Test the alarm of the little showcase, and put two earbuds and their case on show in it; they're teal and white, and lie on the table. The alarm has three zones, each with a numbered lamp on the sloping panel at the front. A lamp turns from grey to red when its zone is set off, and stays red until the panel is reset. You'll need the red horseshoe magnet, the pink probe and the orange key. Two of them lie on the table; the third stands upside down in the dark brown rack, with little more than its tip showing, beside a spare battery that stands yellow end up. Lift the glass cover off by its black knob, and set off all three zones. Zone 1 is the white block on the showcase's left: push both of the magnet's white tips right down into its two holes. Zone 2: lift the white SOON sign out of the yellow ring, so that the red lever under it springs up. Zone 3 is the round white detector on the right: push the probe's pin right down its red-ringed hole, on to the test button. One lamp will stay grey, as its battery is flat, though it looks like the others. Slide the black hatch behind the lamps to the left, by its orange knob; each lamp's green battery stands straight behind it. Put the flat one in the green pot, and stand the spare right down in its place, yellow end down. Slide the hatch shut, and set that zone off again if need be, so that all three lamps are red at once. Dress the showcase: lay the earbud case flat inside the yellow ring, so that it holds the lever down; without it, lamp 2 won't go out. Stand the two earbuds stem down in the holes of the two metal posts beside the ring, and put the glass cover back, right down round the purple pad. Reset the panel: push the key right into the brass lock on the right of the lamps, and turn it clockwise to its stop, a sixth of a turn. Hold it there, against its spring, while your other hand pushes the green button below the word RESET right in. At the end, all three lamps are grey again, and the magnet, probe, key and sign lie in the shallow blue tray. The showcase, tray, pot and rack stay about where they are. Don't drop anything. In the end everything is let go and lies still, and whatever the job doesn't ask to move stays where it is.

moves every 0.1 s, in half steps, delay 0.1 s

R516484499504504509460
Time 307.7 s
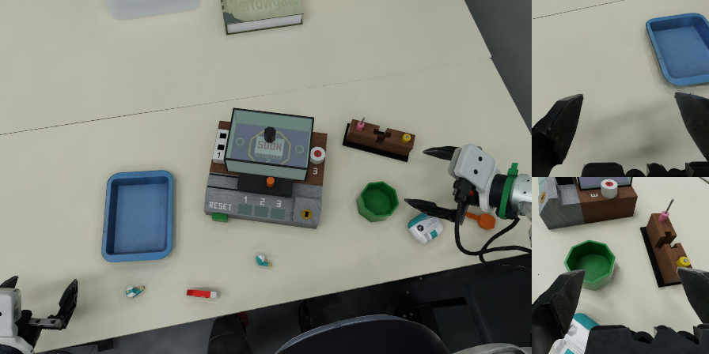C570 R564654308430559540543490590082e595628242 L421657267501554584600507494081e451630195

R531466496507508516460
R517432495515522536473
R493404496520532549492
R443406500517536548500
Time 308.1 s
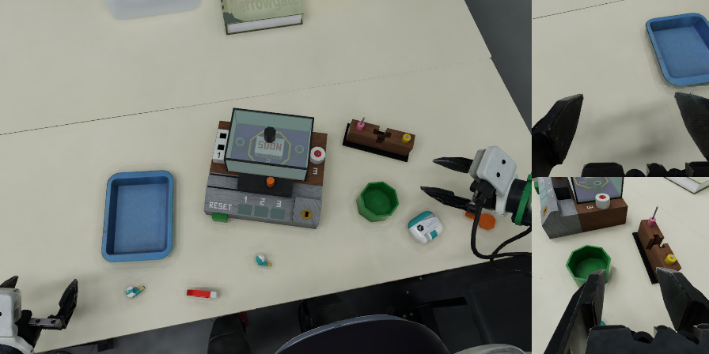C570 R567649307427548548551492586043e595628239 L421657267501554584600507494081e451630195

R409418506513532537500
R385446505505526524500
R379464503501524515500
R377482503497518505500
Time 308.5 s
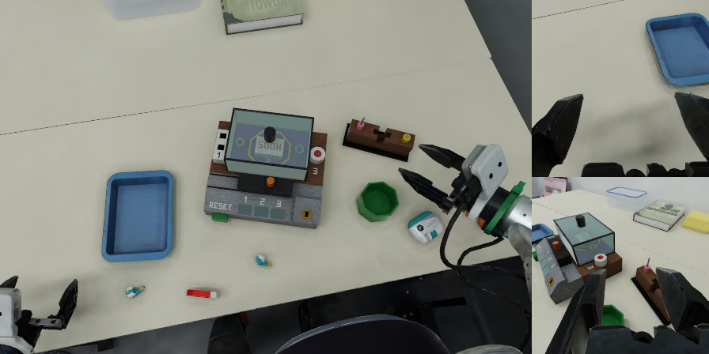C570 R554636309431528567569498572042e591634235 L421657267501554584600507494081e451630195

R379496501491516502500
R383508502490512498500
R383518502489512496500
R387526505488510491500
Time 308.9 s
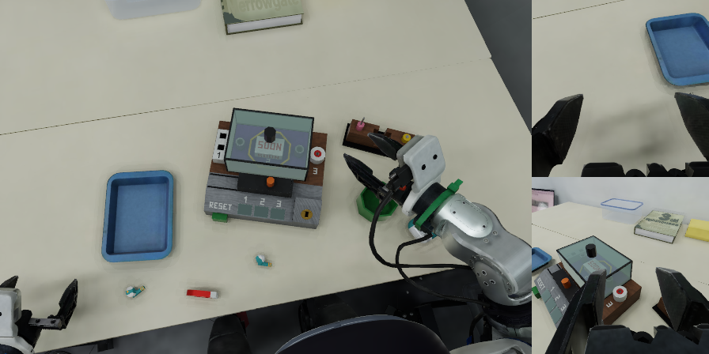C570 R534632312438526574577500564042e583640247 L421657267501554584600507494081e451630195

R387530505488508487500e412516578
R414530503490502488500e436504554
R436530501492500490500
R464518499495500495500
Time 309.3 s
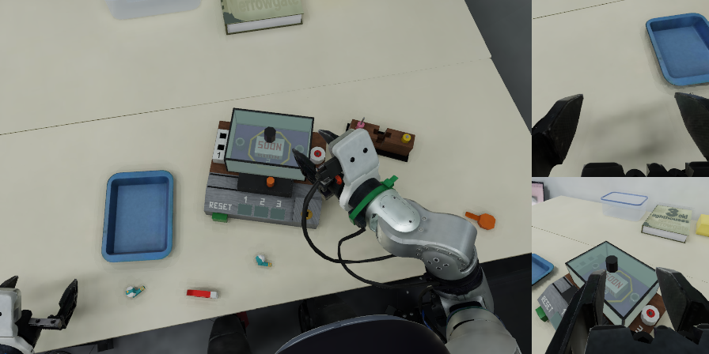C570 R518633314444531577580499560042e571643259 L421657267501554584600507494081e451630195

R480506498
R491502496
R491500496
R489498496
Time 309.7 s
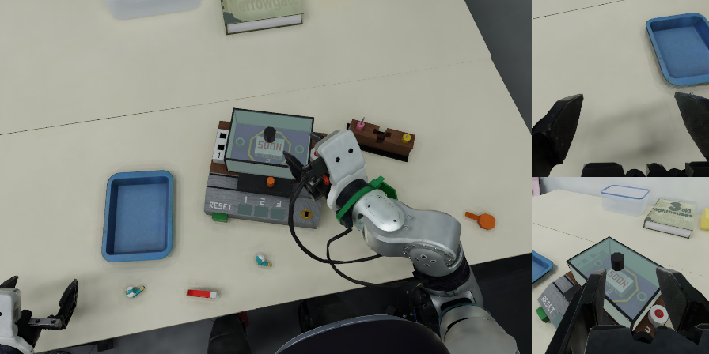C570 R515636314445534576581499558042e567644260 L421657267501554584600507494081e451630195

R489498496
R493498496
R496500499
hold
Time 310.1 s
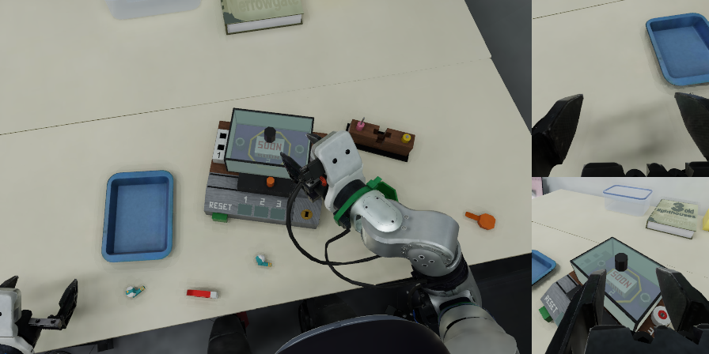C570 R514636314444534576580499560042e567644260 L421657267501554584600507494081e451630195

hold
hold
R488510508
R478522518500498500500
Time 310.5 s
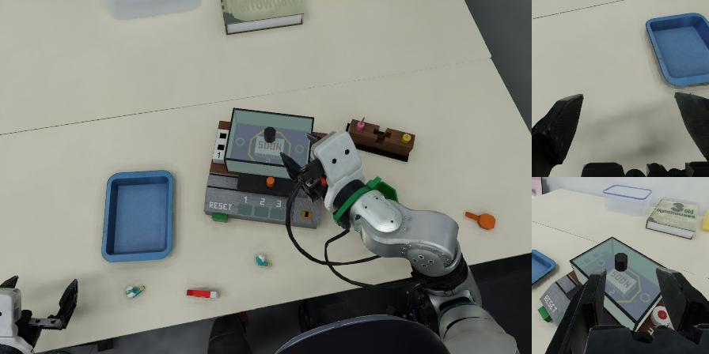C570 R514636314444534576580499559042e567644260 L421657267501554584600507494081e451630195

R472530525
R470532525500496500500
R472530527
R472528529500496502500
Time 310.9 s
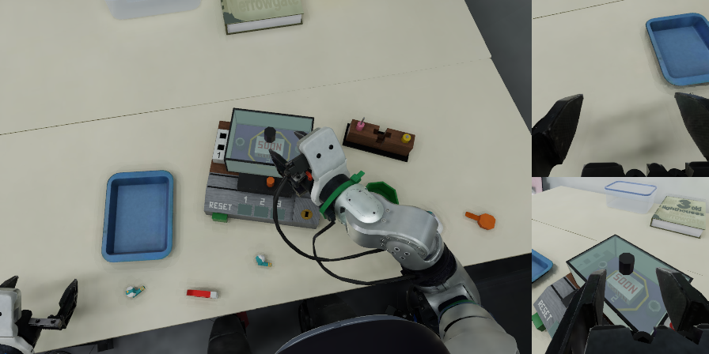C570 R509641318443535575579499561042e566644261 L421657267501554584600507494081e451630195

R473520531
R474516529
R481510523
R489506516
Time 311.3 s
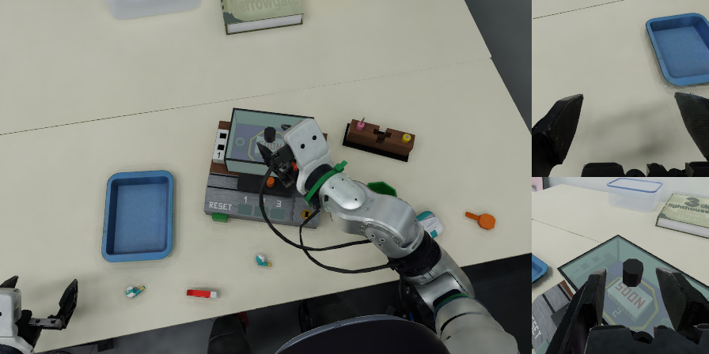C570 R505645322442535574579500562042e564643263 L421657267501554584600507494081e451630195

R494500509
R495496503
R498496502
R498494502
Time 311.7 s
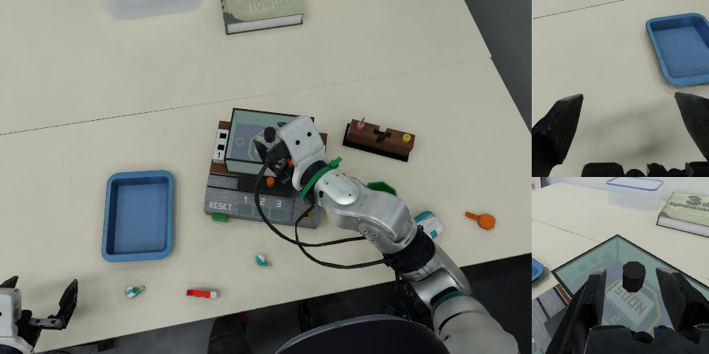C570 R504646324442535574579500562042e563643264 L421657267501554584600507494081e451630195

R498494502
R498494500
R500496500
hold
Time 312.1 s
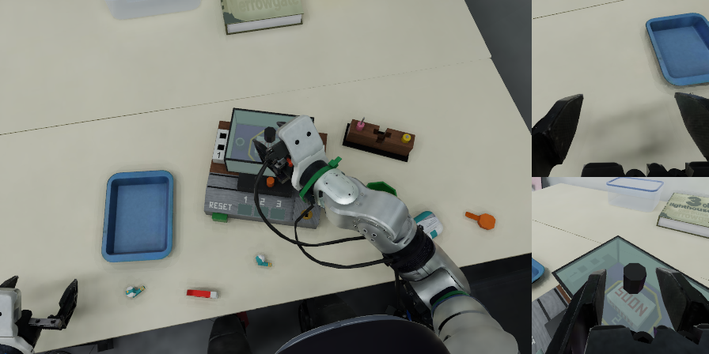C570 R503646324442535574579500562042e563643264 L421657267501554584600507494081e451630195

hold
hold
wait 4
R500500500500500500460
R500500500500500500460
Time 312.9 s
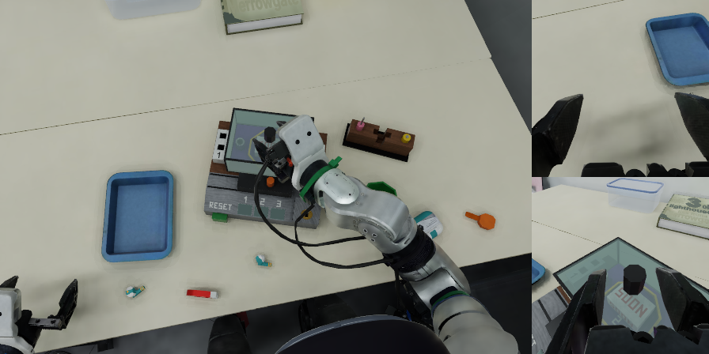C570 R503646324442534574579500562035e563643264 L421657267501554584600507494081e451630195

R500500500500500500472
R498502498500500500483
R498502498500500500483
R498500500500500500483
R498494500
R498488500
R498474498
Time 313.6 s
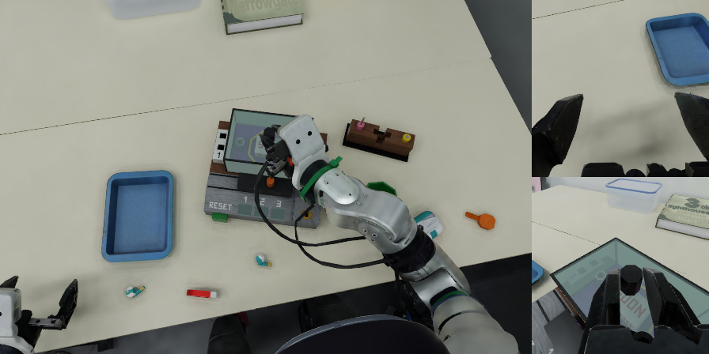C570 R504645324443534574579499561018e563643264 L421657267501554584600507494081e451630195

R500464500
R498454500
R496448499
R501450504
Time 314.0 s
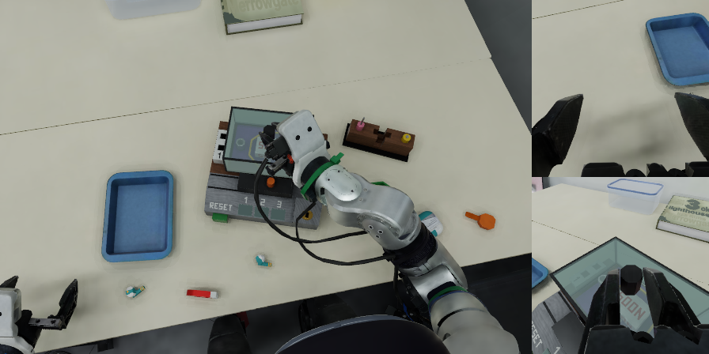C570 R504642324442536574579499562018e562642266 L421657267501554584600507494081e451630195

R503452505
R521448517505504505490
R537444528505508505490
R579442551507514506490
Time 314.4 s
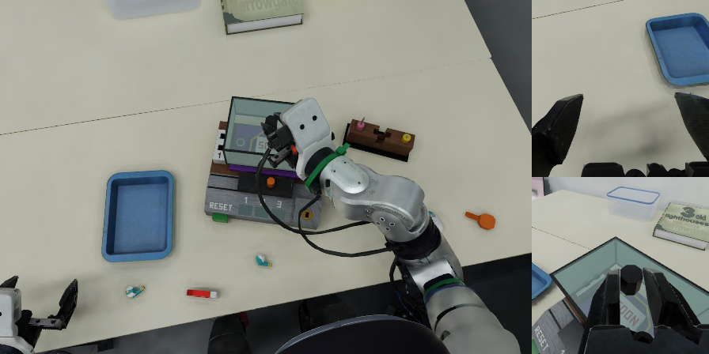C570 R505635325443535574579499561018e561639269 L421657267501554584600507494081e451630195

R611442568507520506490
R637460579507526506490
R639472580505526507490
R641488578505528507490
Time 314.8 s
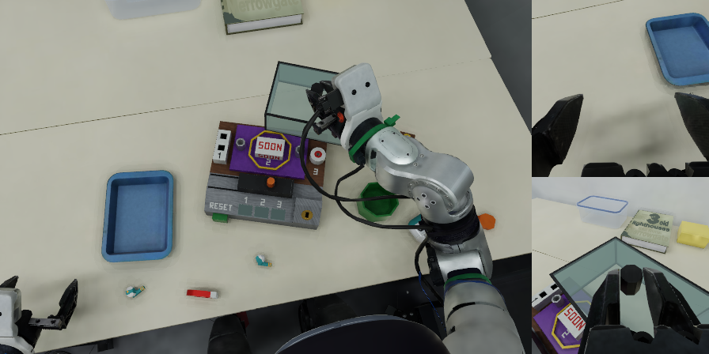C570 R524629335451533581585498552018e569635271 L421657267501554584600507494081e451630195

R648500582505532505490
R647516579503534505490
R645526577504536503490
R639546570502536500490
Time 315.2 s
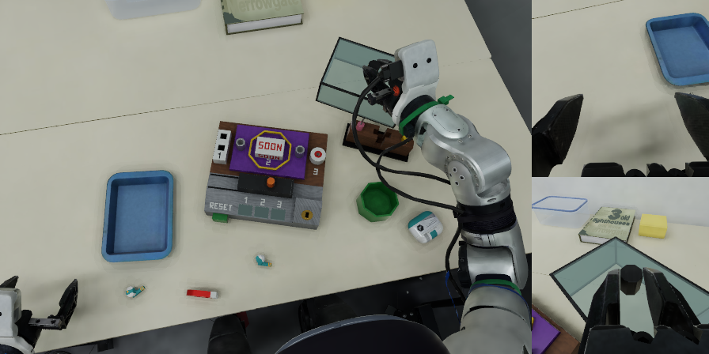C570 R547633347465534587593500537018e577632269 L421657267501554584600507494081e451630195

R634560564502536498490
R610566549502530498490
R586568538503526496490
R550548525505514497490
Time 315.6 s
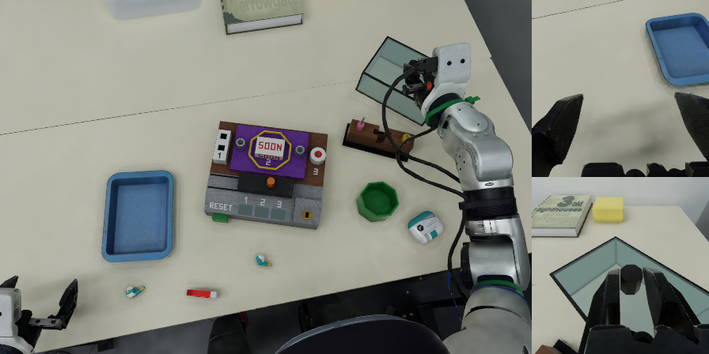C570 R567647356482537591598501519018e577632268 L421657267501554584600507494081e451630195

R533534519507510497490
R518522514507504497490
R508518512508502500490
R506506509508502500490
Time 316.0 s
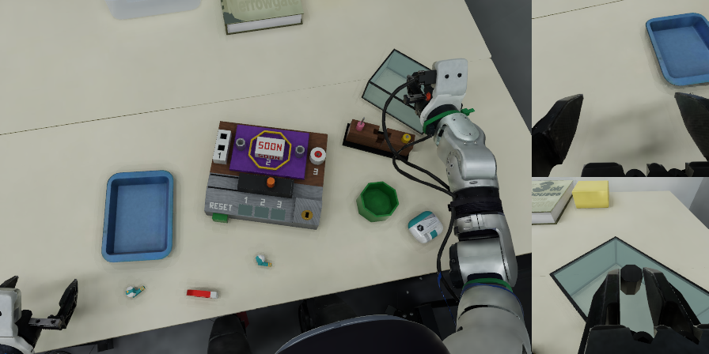C570 R572657358487537592599500514018e575633269 L421657267501554584600507494081e451630195

R507502507
R505502503
R505502503
R504500501
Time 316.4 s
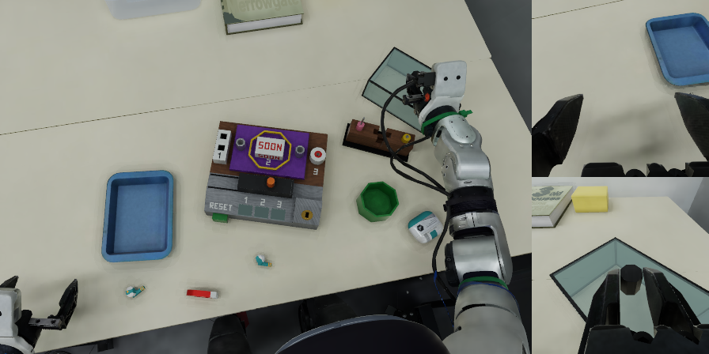C570 R572657359487533593599500514018e573633270 L421657267501554584600507494081e451630195

R504502501
R504500501
R504500501
R504502501
R504500501
hold
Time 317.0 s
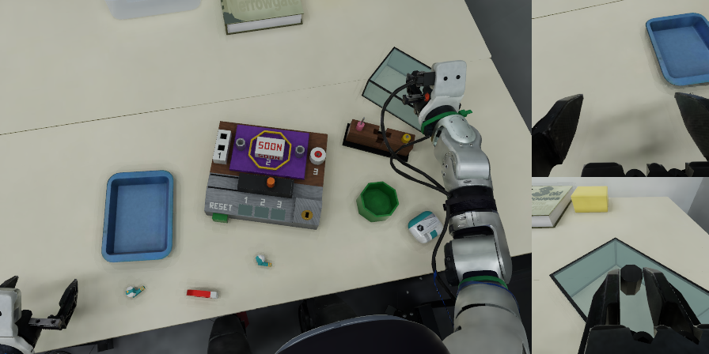C570 R572657359488534593599500513018e573633270 L421657267501554584600507494081e451630195

hold
hold
R502500498498500498516 L500500500500500500479
R502500498498500498516 L500498500500500500478
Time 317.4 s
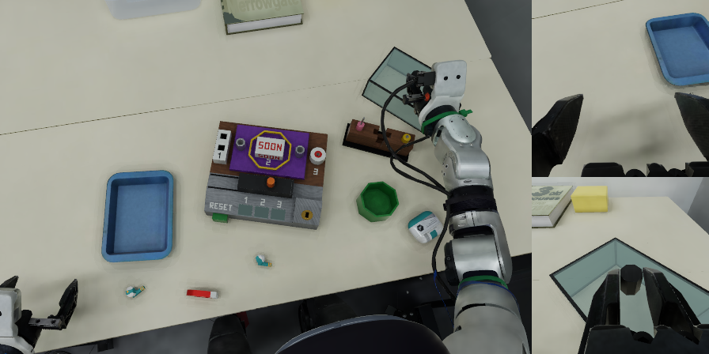C570 R572657359487534593599499514019e573633270 L421657267501554584600507494077e451630195

R500498498500500500514 L500498500500500500488
R500492500
R502488492 L500474500504506499500
R503484486 L500450500509512498500
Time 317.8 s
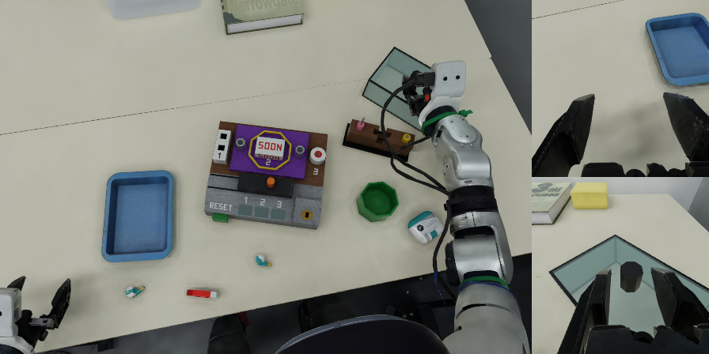C570 R572657359488535593599499514033e574633269 L421656267502554584600507493060e451630195

R503474476 L533416517517522495500
R502466470 L563396531524528495500
R501454464502500500500 L604408550520528494500
R499448463 L623430558513522495500
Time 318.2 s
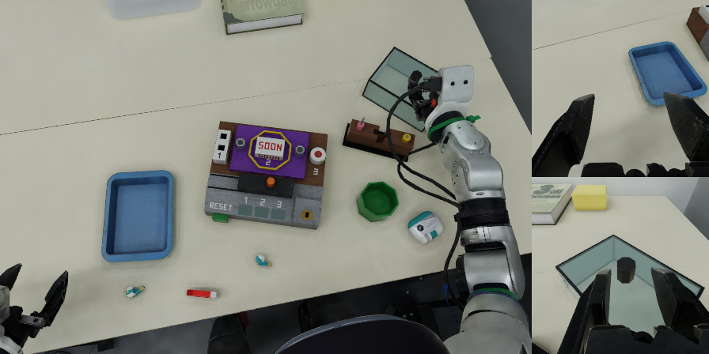C570 R573654354488535593599498513033e578635265 L427643270513546588598506482060e449628195

R501452467 L634460564505514495500
R501460474 L638478565501510496500
R503476484 L631498560495506497500
R504488493 L624510554488502498500
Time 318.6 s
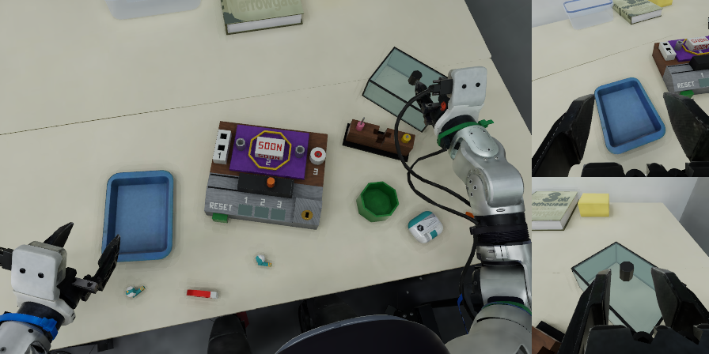C570 R573647349488534593599498514033e582635261 L449634282521540589596507474060e448630202

R507496497 L609524547484500497500
R506498499 L602532540482500496500
R506498499 L589538535480500498500
R506500499 L587536534482500498500e508504579
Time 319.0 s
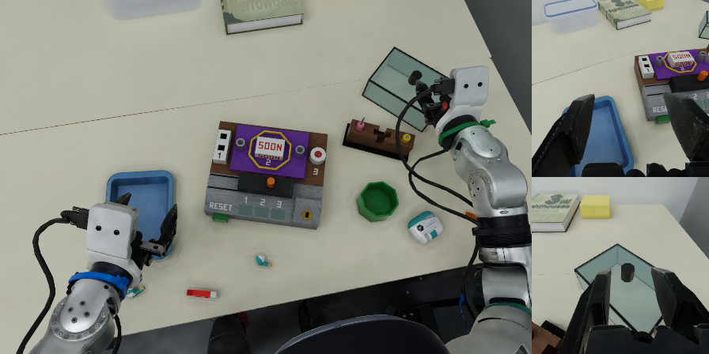C570 R573646348487534593599498514033e582635260 L467634292520543588597504476060e447636219

R504500499 L588538537480498500500e508494577
L593540542480496498500
L613544558478494496500
L619556566474492499500
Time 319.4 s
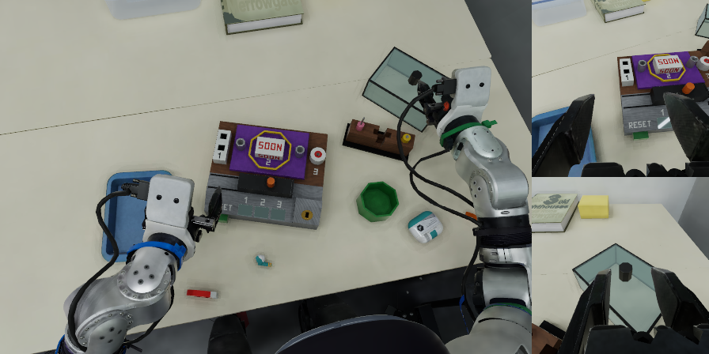C570 R574646348488534593599499513033e582635260 L481639300518550585598502478060e452637235

L617564567473490503500
L604566562474488505500
L568552549484488509500
L546534536490492508500
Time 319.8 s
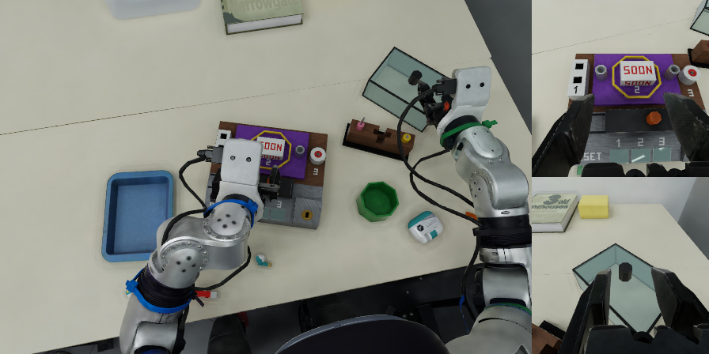C570 R574646348488534593599499513033e582635260 L501648311515562577599497484060e466639250

L522512521497498505500
L516498511
L511490506
L511488506505502503500
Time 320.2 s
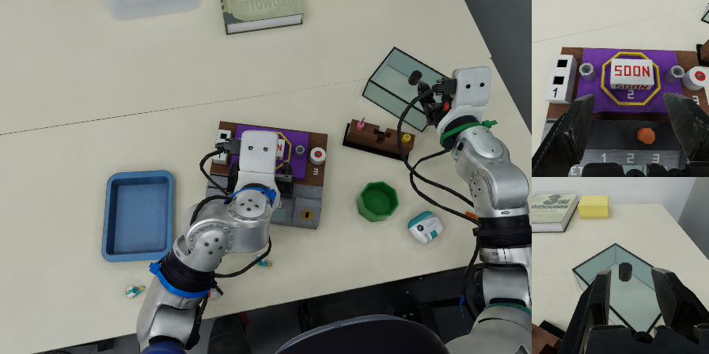C570 R574646348488534593599499513033e582635260 L504653314511566575599498488060e470639253

L509488504505502503500
L511488504505504503500
L509490504
L507492504
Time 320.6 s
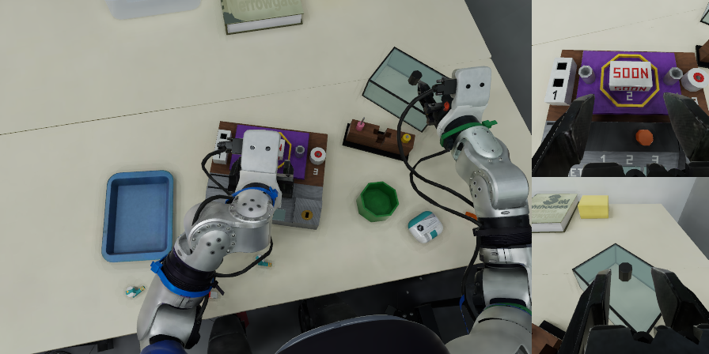C570 R574646348488534593599499513033e582635260 L504652314510565576599499487060e470638253

L504496501
hold
hold
L505518524
L511538547
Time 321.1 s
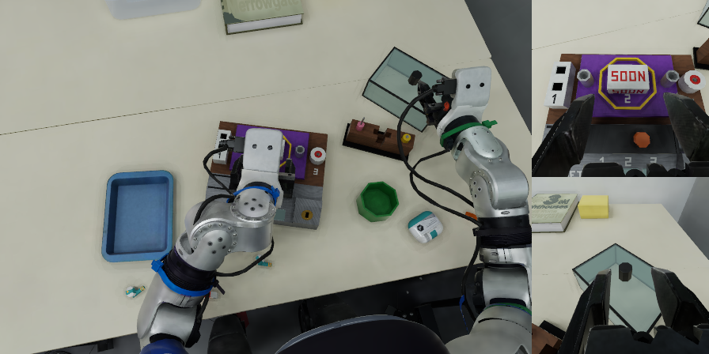C570 R574646348488534593599499513033e582635260 L505651315511564576599500486060e471638254

L504542548
L499534535
L498518520
L500510512
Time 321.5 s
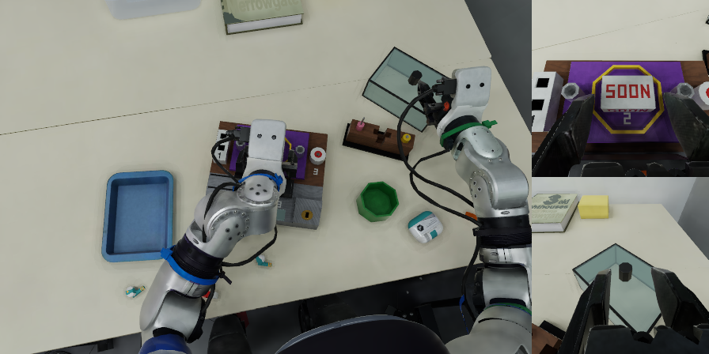C570 R574646348488534593599499513033e582635260 L506657321511564576599500486060e472637255

L499504506
L499500504
hold
hold
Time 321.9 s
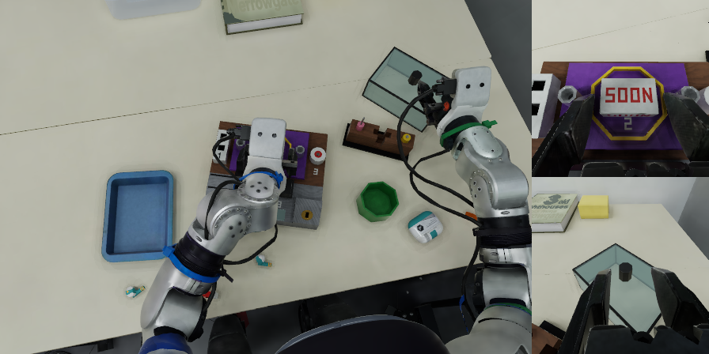C570 R574646348488534593599499513033e582635260 L506658322511564576599500486060e472636256

hold
hold
L498500502502500500460
L500500502502500500460
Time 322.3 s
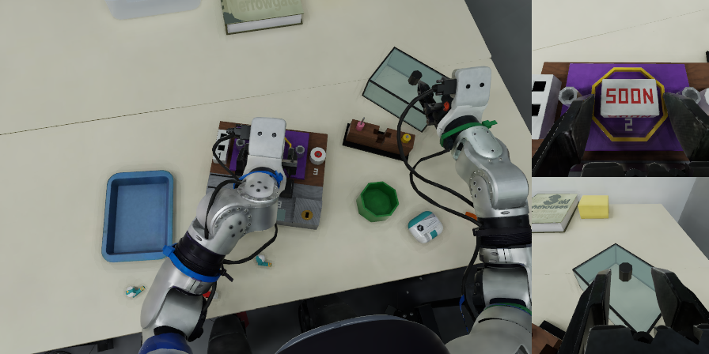C570 R574646348488534593599499513033e582635260 L506658322511564576599500486054e472636256

L500500500500500500460
L498502500500500502460
L498500498500500502460
L498490498
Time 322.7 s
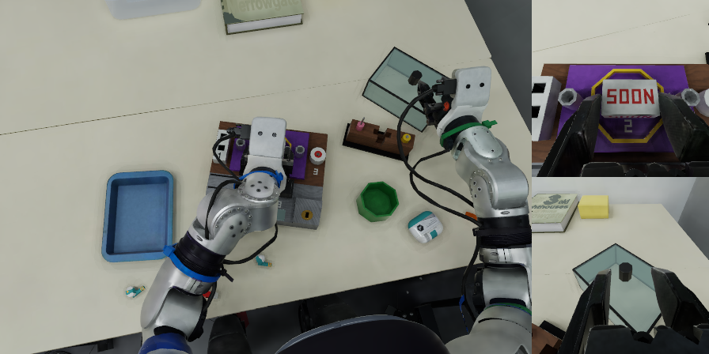C570 R574646348488534593599499513033e582635260 L506658323511564576599500486047e472636256

L498480498
L495458497
L487444493498498498490
L449432479498492500490
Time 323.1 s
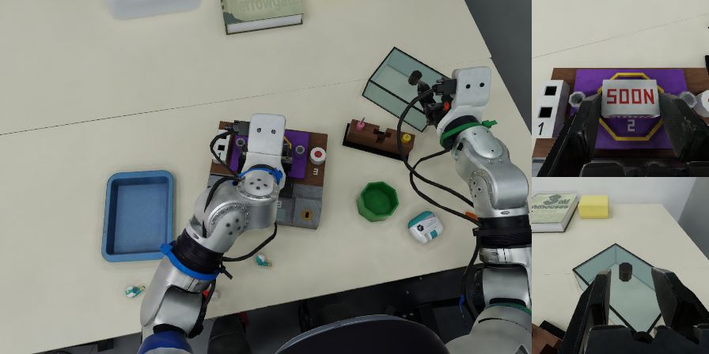C570 R574646348488534593599499513033e582635260 L505654322509564576599502486047e471635257

L408428469498486500490
L374446458500486500490
L361468451500486498490
L355498450500486498490
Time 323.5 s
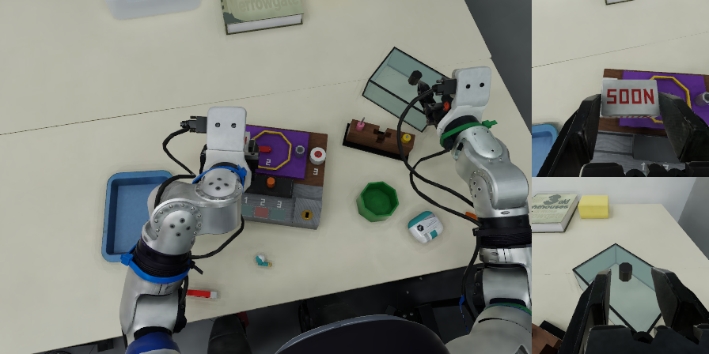C570 R574646348488534593599499513033e582635260 L488644318502564577600503495047e464633254

L361512453503486496490
L371534461503486496490
L374544468504484499490e443498409
L389562475504486499490e457498411
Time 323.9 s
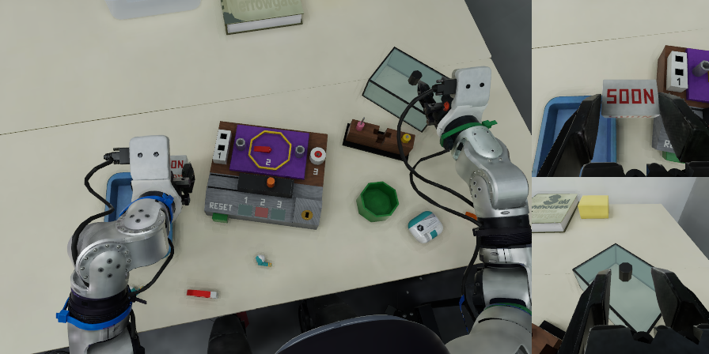C570 R574646348488534593599499513033e582635260 L465649309497565576600501504047e452635241

L396572480506486499490
L429572489507492497490
L440564494504492501490
L465548499504496503490
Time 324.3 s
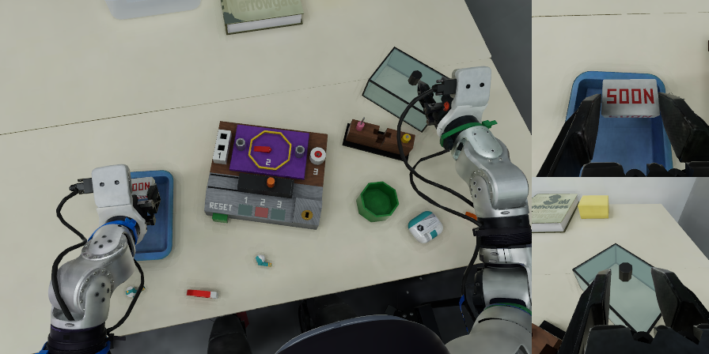C570 R574646348488534593599499513033e582635260 L450662305493564576599498510048e448635228

L476544497
L488534498
L491526496
L491514496
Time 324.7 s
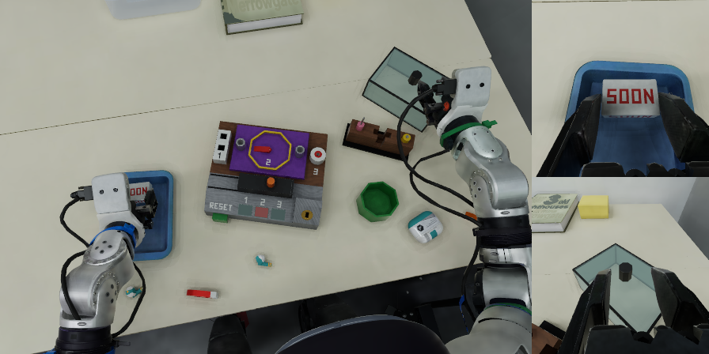C570 R574646348488534593599499513033e582635260 L448668306492563577599499511048e448637226

L491508494
L491504494
L491504494
L491504494
L491504494
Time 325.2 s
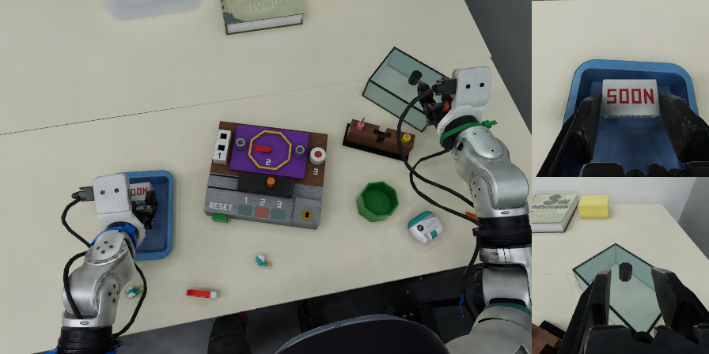C570 R574646348488534593599499513033e582635260 L448669306492563577599499511048e449637226

L491502494
L493500496
L494498499
hold
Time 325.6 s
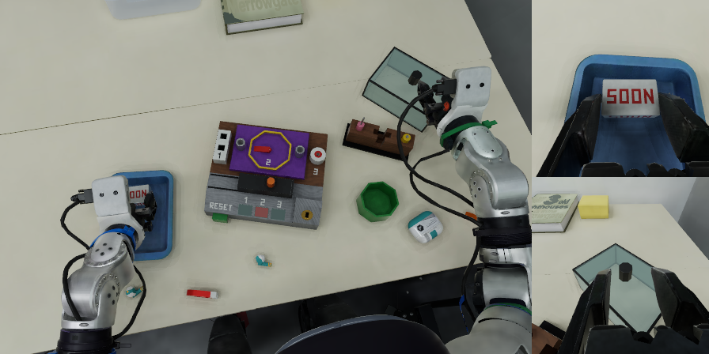C570 R574646348488534593599499513033e582635260 L447670305492564577599499512048e448637226

hold
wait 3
L500500500500500500514
L500500500500500500509
R500500498 L500498500500500500508
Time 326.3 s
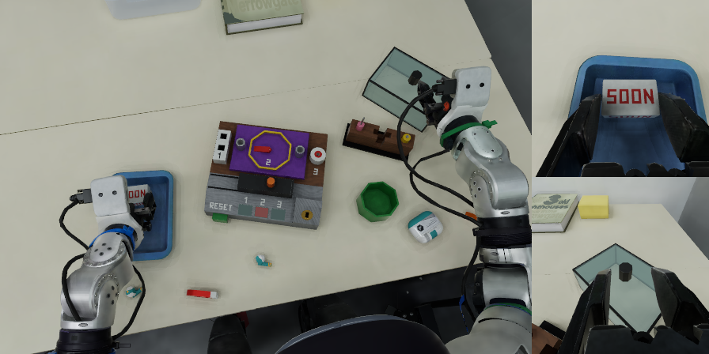C570 R574646348488534593599499513033e582635260 L446669305491563577599499512052e448637226

hold
R484506478500490500500 L502492498
R469510461502482500500 L503486496
R438520426502468500500 L503474495
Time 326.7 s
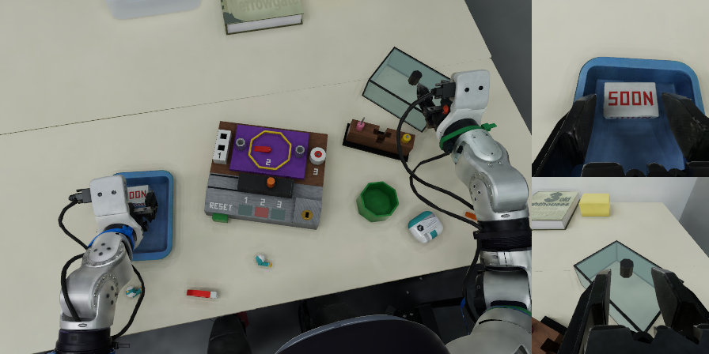C570 R573648346486535593599498516033e583636258 L446669305491563577599500512057e448637226

R414522403506460501500 L506466493
R395532405504456501500 L506458489
R390534422506456501500 L507454487
R414532462504468501500 L508446479
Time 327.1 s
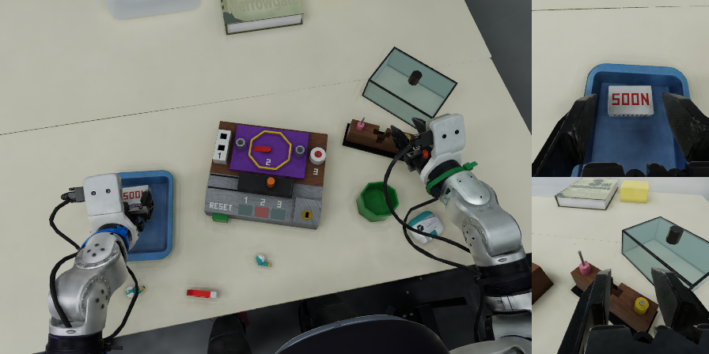C570 R559654331466535587593499537033e585639246 L446663304490563577599500512057e447635225

R442532486500478500500 L510442471
R471520500498490500500 L510450473
R490514500 L508466479
R496506499 L506484489
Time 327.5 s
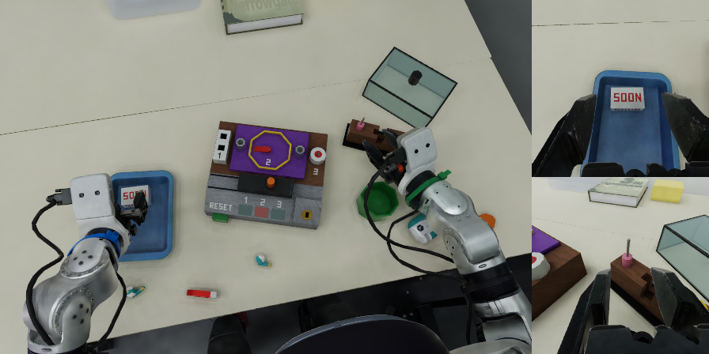C570 R550658328456533583588499547033e584641245 L447654300490563577599501512057e445633224

R498504500 L506496493
R500504500 L503502496
L502502498
L502504498
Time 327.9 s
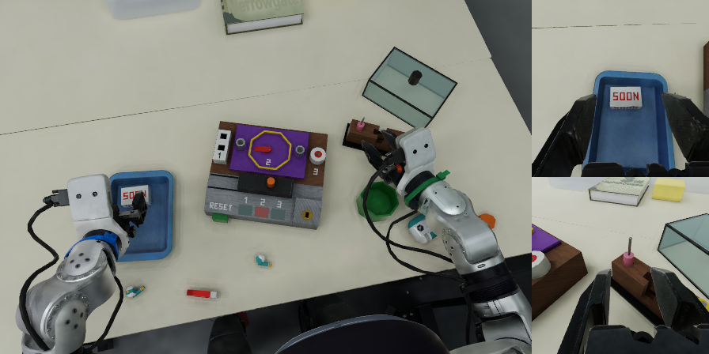C570 R550658328456534583588499548033e584641245 L447652299491563577599500512057e445632224

L502504498
hold
hold
hold
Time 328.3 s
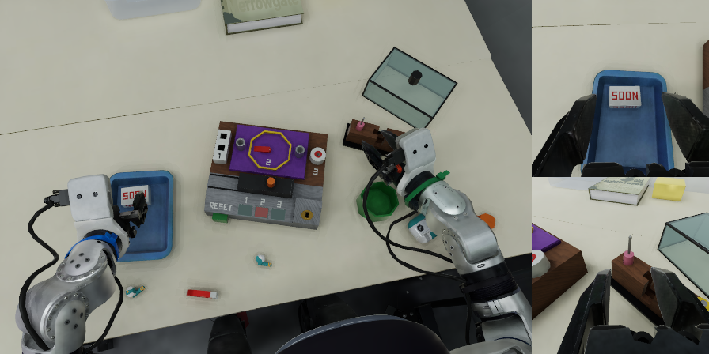C570 R550659328456534583588499548033e583641246 L447652299491563577599500512057e445632224

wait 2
R487510524500498500500
R476522548498496502500
R476526546
R488528528494498499500
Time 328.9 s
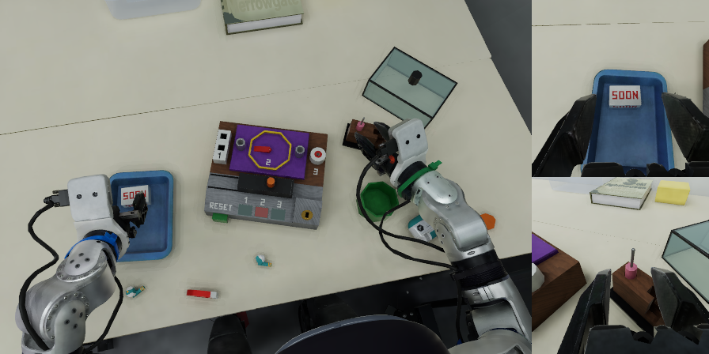C570 R547659333454533582587500549033e581642250 L447652299491563577599500512057e445632224

R493518513
R494508509
R497502505
hold
